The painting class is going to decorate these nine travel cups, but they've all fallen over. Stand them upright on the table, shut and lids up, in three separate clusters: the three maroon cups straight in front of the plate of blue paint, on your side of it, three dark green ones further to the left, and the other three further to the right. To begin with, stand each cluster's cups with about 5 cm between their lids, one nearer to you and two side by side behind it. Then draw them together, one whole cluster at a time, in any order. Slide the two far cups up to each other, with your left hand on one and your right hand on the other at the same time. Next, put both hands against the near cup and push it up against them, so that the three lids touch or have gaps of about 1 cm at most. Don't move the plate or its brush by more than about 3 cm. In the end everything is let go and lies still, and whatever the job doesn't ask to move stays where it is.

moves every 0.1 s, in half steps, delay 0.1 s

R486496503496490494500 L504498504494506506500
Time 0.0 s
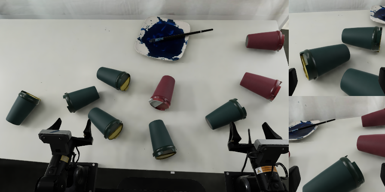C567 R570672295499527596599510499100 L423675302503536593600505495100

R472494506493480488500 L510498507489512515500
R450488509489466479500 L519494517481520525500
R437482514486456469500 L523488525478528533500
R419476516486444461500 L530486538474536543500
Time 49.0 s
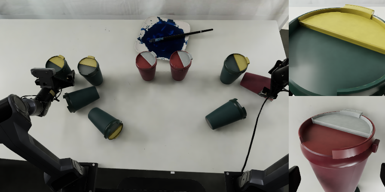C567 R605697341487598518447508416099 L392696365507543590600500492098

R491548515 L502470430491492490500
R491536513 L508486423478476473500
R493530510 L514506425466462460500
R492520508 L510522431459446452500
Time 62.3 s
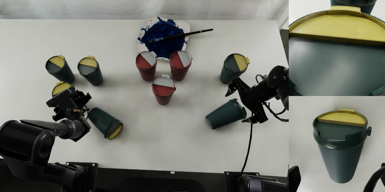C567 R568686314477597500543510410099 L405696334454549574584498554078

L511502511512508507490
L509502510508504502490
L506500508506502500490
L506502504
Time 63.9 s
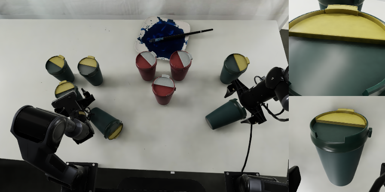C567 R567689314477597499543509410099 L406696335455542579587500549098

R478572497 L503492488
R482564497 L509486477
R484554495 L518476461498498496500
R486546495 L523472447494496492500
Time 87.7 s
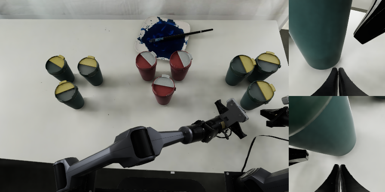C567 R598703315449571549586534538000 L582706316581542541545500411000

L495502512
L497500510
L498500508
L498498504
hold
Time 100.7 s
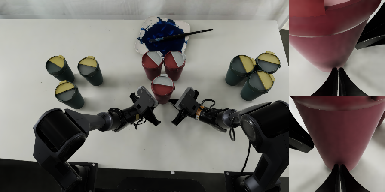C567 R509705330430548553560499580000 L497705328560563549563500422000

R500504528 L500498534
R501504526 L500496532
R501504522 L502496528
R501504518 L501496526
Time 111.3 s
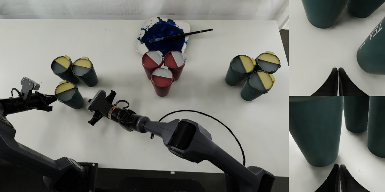C567 R423704330420535549552500585000 L388702333548575546584477450000

R461506474502490502500 L560504417485460487500
R476502499 L552518455487470491500
R493508510 L543530486492478492500
R504508508 L524524501494488496500
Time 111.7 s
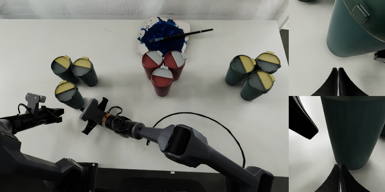C567 R416703322416533544546499589000 L398703321543576549590469469000

R504506508 L512512503498494498500
R506506508 L504506500
R506506508 L504504500
R504504508 L504504498
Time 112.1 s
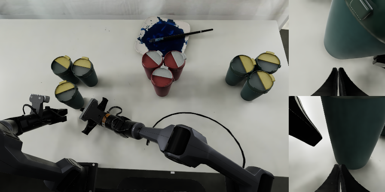C567 R416704322416533544546499589000 L400704321541576550591468473000

R504504506 L504504498
R502504504 L504504498
hold
hold
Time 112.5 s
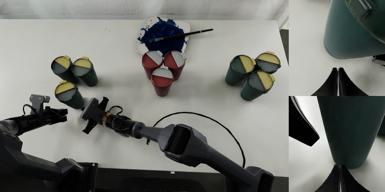C567 R416704323417533544546499589000 L400704321541576550591468473000

hold
hold
hold
hold
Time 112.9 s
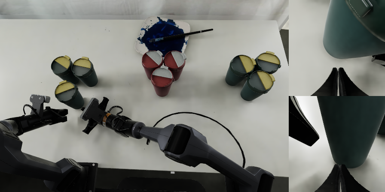C567 R416705323417533544546499589000 L400705321542576550591468473000

hold
R492498508 L505500510
R485498515 L509500522
R482496529 L508498534
R484498537 L500498544
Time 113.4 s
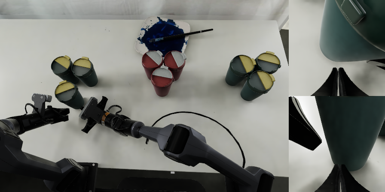C567 R415705325417533544546499589000 L402705322543576549590467472000

R490498539 L491496547
R496498536 L486496543
R498498530 L486494537
R497498526 L488494535
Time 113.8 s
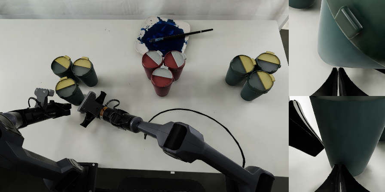C567 R413705331417534544546499589000 L402705328543576549590467472000

R497498522 L488494531
R497496520 L488496529
R497496514 L489496523
R499496510 L489496521
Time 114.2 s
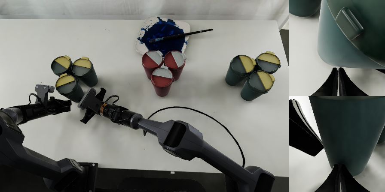C567 R413705334417534544547499589000 L402705331543576549590467472000

R498496506 L489494517
R500496504 L489494513
R500496502 L489494511
L491494511
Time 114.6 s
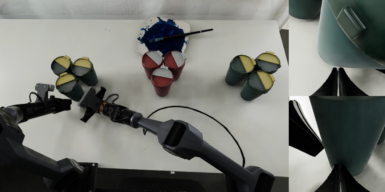C567 R413705335417534544546499589000 L402705332543576549590467472000

L491494511
L490494509
L490496507
L494496504
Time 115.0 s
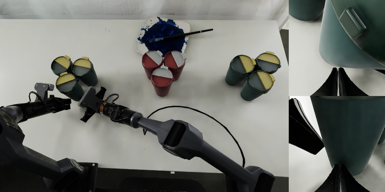C567 R413705335417534544547499588000 L401705333543576549590467472000

L496498502
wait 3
R504496496 L494490492
R510494491498500500500 L487480485500498502500
R525486483498500498500 L492462470496498506500
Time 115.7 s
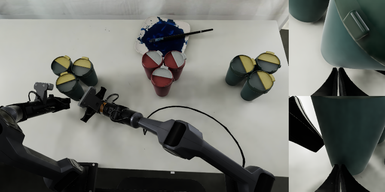C567 R413705335417534544547499589000 L401705333542576550591468473000

R537474478498500498500 L502448458495498510500
R562454471496502496500 L525440449493494518500
R582442467494504494500 L543442442491492523500
R608430462491508490500 L551442445496486528500
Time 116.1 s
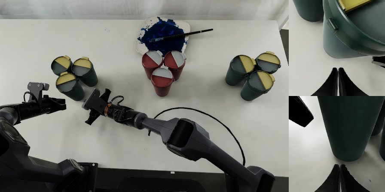C567 R421703331419539543547500588000 L400696329533580550594475477000

R622422461489510487500 L553442451502484532500
R632422459489510485540 L556434459514482531500
R636426456487510485540 L556426465524482529500
R640436454487510485540 L559408473535486522540
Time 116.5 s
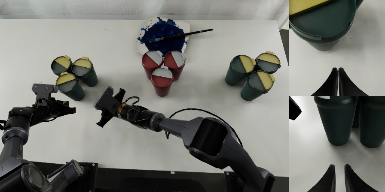C567 R437691325423546544550501587010 L409686322518583553598489483000

R642442452487510485540 L561394479543490516540
R641446448489510487540 L561386479547496509540
R643448446491510488540 L559384477546498505540
R641450444495510490524 L549390475546502503540
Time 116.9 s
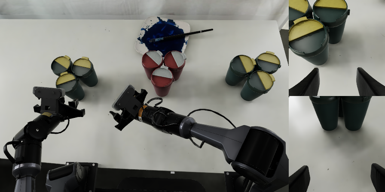C567 R460678318429554545555502583076 L420668319507570571599503487044

R641450442498510492510 L539392476548502501539
R641452442500510496500 L529408482546504499523
R641452442500510498500 L523424487540506498509
R641454442502510502500 L512452493526504501500
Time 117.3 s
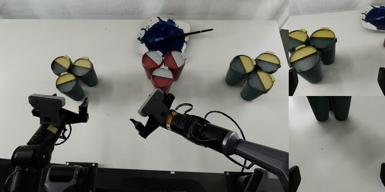C567 R486666308433556549560501580099 L428651314510548587599506486098

R641454442504510502500 L504474498514502501500
R639458440506512506500 L498488500508500502500
R637460440508514508500 L496492502506500502500
R623470445508514506500 L498492502506500504500
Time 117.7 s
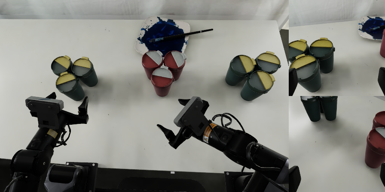C567 R509656299435550556566501576099 L430647314511543590599507485099

R611480450506514504500 L498492502506500504500
R588490459506512502500 L496494500
R570496466504510502500
R541502480
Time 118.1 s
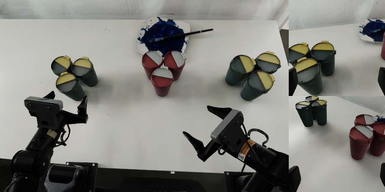C567 R526649292436543564571500570099 L429646314511540591599508485099

R522510491 L500504500
R508514496
R504514498
R500514496
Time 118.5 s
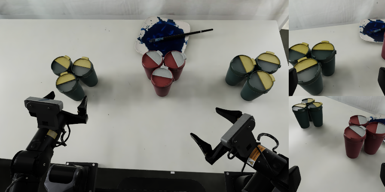C567 R530648291438541567573499568099 L429646314510540591599508485099

R500514496
R500510496
R500506498
hold
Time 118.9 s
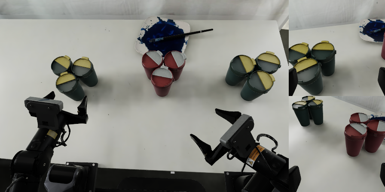C567 R530649290438543566573499569099 L429646314510540591599508485099

hold
hold
hold
hold
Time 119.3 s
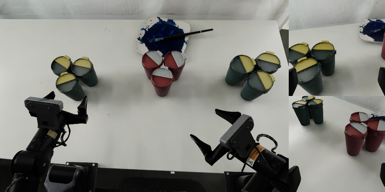C567 R530650290438543566573499569099 L429646314510540591599508485099

hold
hold
hold
hold
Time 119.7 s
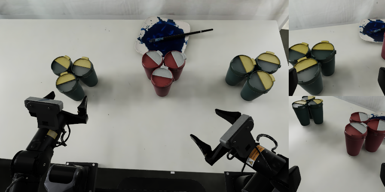C567 R530650290438543566573499569099 L429646314511540591599508485099

hold
hold
hold
hold
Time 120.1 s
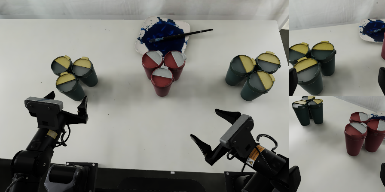C567 R530650290438543566573499569099 L429646314511540591599508485099

hold
hold
hold
hold
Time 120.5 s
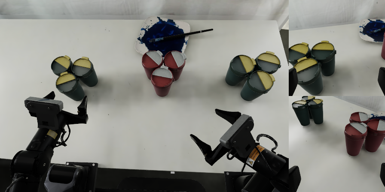C567 R530650290438543566573499569099 L429646314511540591599508485099

done
